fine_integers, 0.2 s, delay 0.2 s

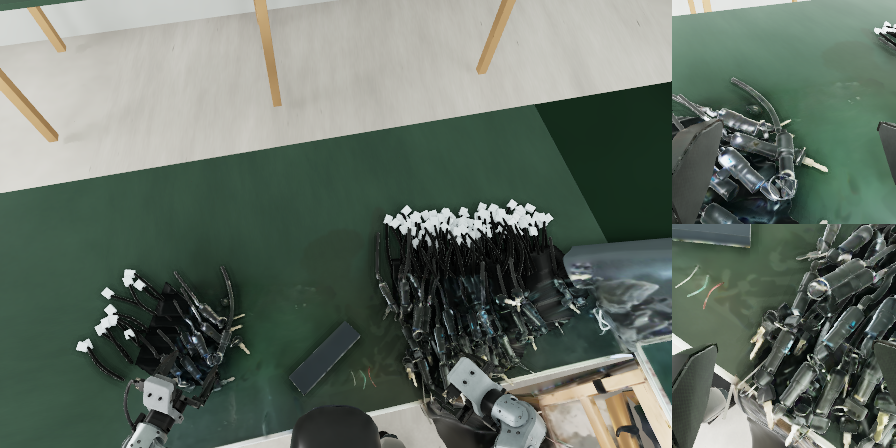R 196 -208 168, 54 45 -72, 72 -69 11, 82. L 221 286 158, 90 -34 -26, -34 -94 6, 82. Camera 74 16 1054, 45 -1 -89, -1 -100 1
19578,-20770,16751,-24917,-11292,-10744,8180,22074,28603,15847,22781,-3431,17327,8180

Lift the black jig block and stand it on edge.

20467,-18064,16432,-24143,-13617,-9860,8180,22074,28603,15848,22781,-3431,17327,8180
